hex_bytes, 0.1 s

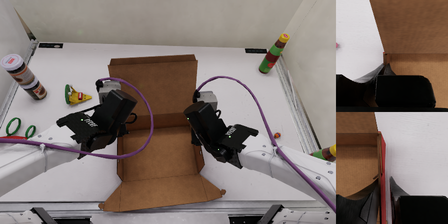R 123 626 294, -6 73 68, 100 -1 10, 13. L -140 600 304, -8 72 69, 99 0 11, 5. Camera 702, 3 86 51, 100 -4 0

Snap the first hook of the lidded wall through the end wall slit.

8057F97FE800800800DAF800800800800800800FFF
